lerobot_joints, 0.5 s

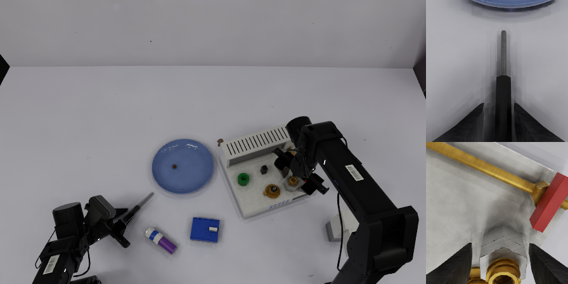R joints 13 102 85 -73 -2 60, 315 -219 71, -1 4 -100, -71 -70 -2, 49. L joints 15 53 15 -16 39 42, 228 255 14, 60 -49 -63, -63 -77 0, 29. Camera -45 -5 877, 52 2 -85, 2 -100 -1
{"right_j1.pos": 13.1, "right_j2.pos": 102.2, "right_j3.pos": 84.8, "right_j4.pos": -72.7, "right_j5.pos": -1.7, "right_j6.pos": 59.5, "right_grip.pos": 56, "left_j1.pos": 15.1, "left_j2.pos": 53.5, "left_j3.pos": 14.6, "left_j4.pos": -16.1, "left_j5.pos": 38.6, "left_j6.pos": 41.8, "left_grip.pos": 33}

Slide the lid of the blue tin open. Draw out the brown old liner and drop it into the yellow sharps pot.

{"right_j1.pos": 13.1, "right_j2.pos": 101.9, "right_j3.pos": 84.6, "right_j4.pos": -72.8, "right_j5.pos": 0.1, "right_j6.pos": 59.7, "right_grip.pos": 56, "left_j1.pos": 15.1, "left_j2.pos": 53.5, "left_j3.pos": 14.6, "left_j4.pos": -16.1, "left_j5.pos": 38.6, "left_j6.pos": 41.8, "left_grip.pos": 34}
